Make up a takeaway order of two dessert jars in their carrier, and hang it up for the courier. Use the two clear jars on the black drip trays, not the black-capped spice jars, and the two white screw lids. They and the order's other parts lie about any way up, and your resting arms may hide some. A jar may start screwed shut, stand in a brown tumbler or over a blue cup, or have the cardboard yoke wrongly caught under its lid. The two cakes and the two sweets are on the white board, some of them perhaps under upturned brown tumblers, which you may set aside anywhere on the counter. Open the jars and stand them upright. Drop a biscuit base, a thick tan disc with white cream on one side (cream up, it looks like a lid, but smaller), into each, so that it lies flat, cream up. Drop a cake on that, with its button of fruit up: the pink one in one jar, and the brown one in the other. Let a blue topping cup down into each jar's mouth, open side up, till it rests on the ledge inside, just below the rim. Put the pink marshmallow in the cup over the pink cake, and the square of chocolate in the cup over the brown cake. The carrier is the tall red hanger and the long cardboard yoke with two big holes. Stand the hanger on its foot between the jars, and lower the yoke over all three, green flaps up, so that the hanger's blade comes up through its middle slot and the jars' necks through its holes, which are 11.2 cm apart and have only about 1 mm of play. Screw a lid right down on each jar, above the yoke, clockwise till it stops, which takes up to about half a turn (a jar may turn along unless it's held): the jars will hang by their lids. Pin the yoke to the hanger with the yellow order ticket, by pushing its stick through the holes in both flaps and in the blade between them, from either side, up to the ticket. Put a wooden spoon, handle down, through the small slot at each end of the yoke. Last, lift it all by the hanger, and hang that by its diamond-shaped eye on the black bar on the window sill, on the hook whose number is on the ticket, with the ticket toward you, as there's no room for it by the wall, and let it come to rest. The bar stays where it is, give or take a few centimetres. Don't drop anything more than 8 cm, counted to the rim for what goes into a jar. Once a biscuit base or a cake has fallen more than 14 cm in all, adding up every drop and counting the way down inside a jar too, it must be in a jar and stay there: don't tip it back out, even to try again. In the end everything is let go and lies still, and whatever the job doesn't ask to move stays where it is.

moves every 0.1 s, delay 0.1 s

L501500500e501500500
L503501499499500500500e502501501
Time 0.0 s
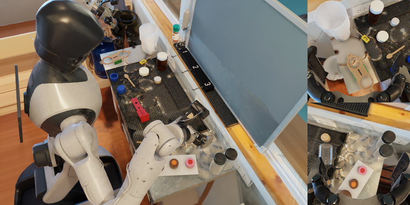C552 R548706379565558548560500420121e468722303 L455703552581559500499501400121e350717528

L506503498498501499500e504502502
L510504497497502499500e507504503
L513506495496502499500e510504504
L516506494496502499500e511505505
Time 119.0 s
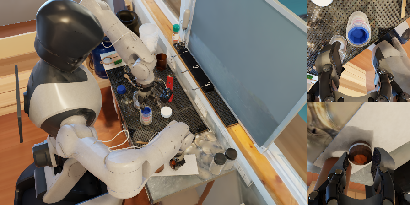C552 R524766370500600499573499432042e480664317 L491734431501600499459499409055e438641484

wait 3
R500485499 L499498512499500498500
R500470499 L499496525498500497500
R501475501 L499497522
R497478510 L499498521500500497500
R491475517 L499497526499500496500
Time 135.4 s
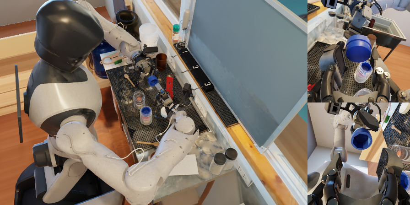C552 R505711438455501589523597510066e490693319 L499712451545500410414474457043e406680541

L501498499
hold
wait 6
R496501508
R493502515501499500500
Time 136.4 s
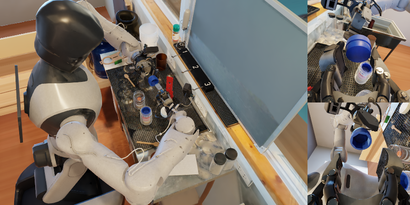C552 R506711439456501590523597510066e490693319 L499711451544500410413474457043e407681541

R491502515
R493502513
R495501511
R494501510
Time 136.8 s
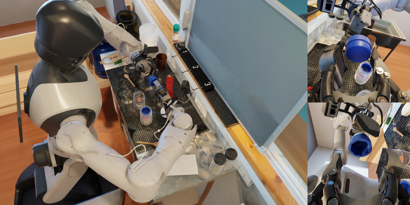C552 R503711444455500589522597511066e492693322 L499711451544500410413474457043e407681541

R495501507
R496501505
R496501505
R496501506
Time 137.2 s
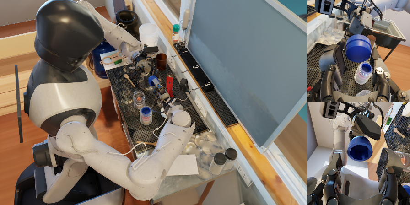C552 R502711447455500589522597511066e493693324 L499711451544500410413474458043e407681541

R496501506
R496501506
R496501504
R497501502500499499460
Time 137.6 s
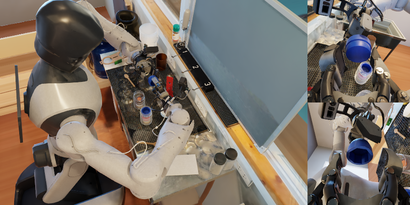C552 R501711449455500589522597511066e494692325 L499711451544500410413474458043e407681541

R499501501500499499460
R499501501500499500460
R499501501499499500460
R499501500499500500460
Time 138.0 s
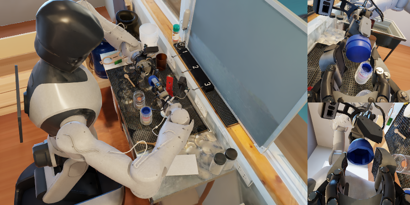C552 R501711449455500589522597512047e494692325 L499711451544500410413474457043e407681541

R499502500500500500460
R499502500
hold
hold
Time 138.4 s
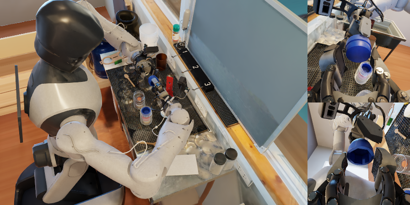C552 R501711449455499589522597512047e494692325 L499711451544500410413474457043e407681541

hold
hold
L500500500500500500518
L500500500499500500518
L500500500500500500516
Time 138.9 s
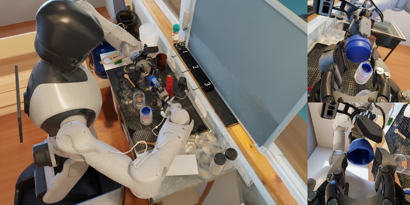C552 R501712449455500589522597512047e494693325 L499711451544499410413474458051e407681541

L500503501
L500503501
L501502501
L501502502
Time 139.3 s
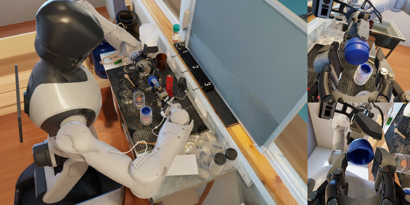C552 R501712449455500589522597512047e494692325 L499711451544499410413474458060e406681541

L501503502
L501503502
L501503502
L501502502
L501503502
L501502502
L501502502
L501502502
L501502502
L501502502
L501502501
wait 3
R497504502494498495490 L495501512
R493508503488497491490 L490501524
R490508503487495489490 L489501532502498502500
R488508502486495488490 L491501533505496504500
R489509503486495488490 L493500530509495506500
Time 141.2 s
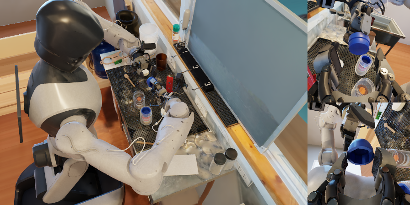C552 R499715450453519586534594497047e494687327 L495713460545503411414473456060e399681542

R488508503486494488490 L495500527513494508500
R488510503486495488490 L496499526514494509500
R488510503486495488490e502487512 L496498526514494508500
R488510502486495489490e503488514 L496499526514493508500
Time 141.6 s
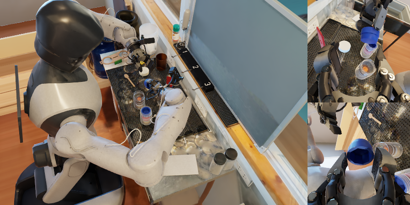C552 R495719452454544577549585481047e495680331 L493715472550526418423471444060e388678543

R488508503486494489490 L496499525513493509500
R489509503486494488490 L496499525513494509500
R490509503486495488490 L496499526514494508500e492501499
R490510502485495489490 L497499527514494508500e494500500
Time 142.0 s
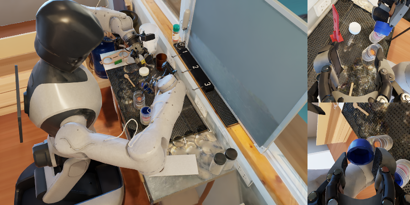C552 R492722453459566563563570468047e496673338 L491717483552550431433474431060e382676542

R489510502485495489490 L497499526513494508500
R490511503486495488490 L498500526514494508500
R490511502485494488490e498485528 L497499526514494509500
R491510502485495488490e497486531 L497499526514494509500
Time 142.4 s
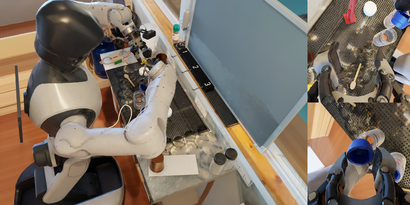C552 R488726454468583545575551459047e495665348 L489719494549570448443481420060e381675542

R490509504486495489490 L498499526514494508500
R490509502486495489490 L498500526514494508500
R491509502486495489490 L498500524513494508500
R494507501491497493490 L499500515509497505500
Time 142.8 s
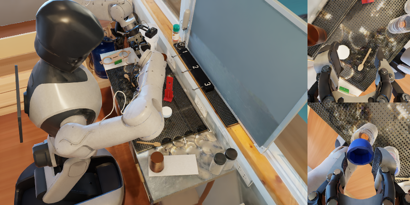C552 R485730455480594526584530456047e492659360 L488720505543585468453490412060e384670541

R495506501493497494490 L499500512507498504500
R497506499492498494490 L498501514507497505500
R496505500492498495490 L499500513506497504500
R498505499494498496490 L500500510505497503500
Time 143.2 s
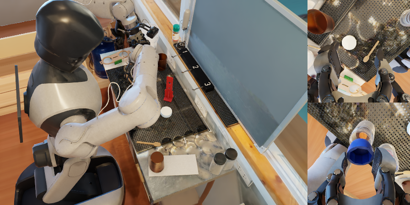C552 R483732456487598516588518456047e489655368 L487720511537590479457496410060e386667540

R498504499495498496490 L499500508505498503500
R499503499497499498490 L500499504503499501500
R499503499496499497490 L501499502
R499504499494499496490
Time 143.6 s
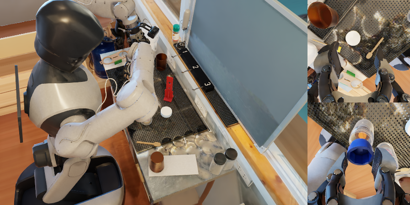C552 R482733457492599510589512457047e487653373 L486721514535592485460500408060e388665539

R496505499493498495490
R497505500493498495490
R497504500494498495490
R499503499496499497490 Le500494498
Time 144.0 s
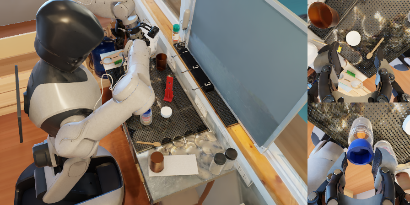C552 R480734457498600502591503458047e484652378 L486721514535592485460500408060e388665539

R500502498 Le500494498
R501501498
R501501498
R501501498 L500499498
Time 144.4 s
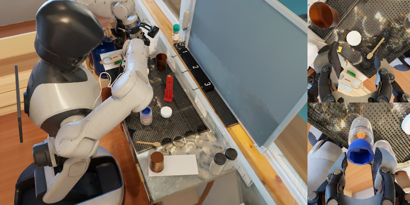C552 R480735457499600500591501458047e483651381 L486720514535592485460500408060e387664539

hold
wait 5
R499506500
R499511500
R499511500
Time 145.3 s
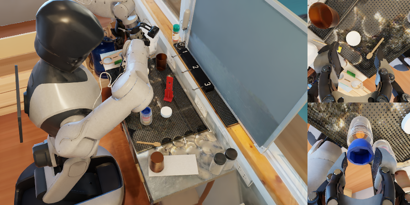C552 R480736457499600499591500458047e483652381 L486720514535592485460500408060e387664539

R500509501
R500508501
R500508501
R500505501
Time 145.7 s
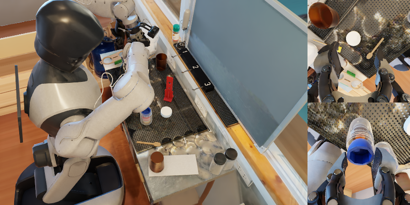C552 R480739457499600499591500458047e484653381 L486720514535592485460500408060e387664539

R500505501
R500506501e498499504
R500507501e498500504
R500506500
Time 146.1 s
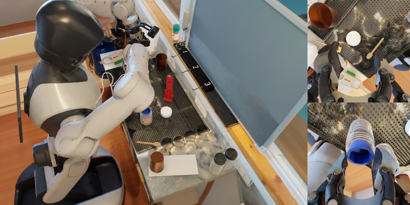C552 R480742457499600499591500458047e484653382 L486720514535592485460500408060e387664539

R500503501500500500514
R499502501499500500508
R500501501500500500506
hold
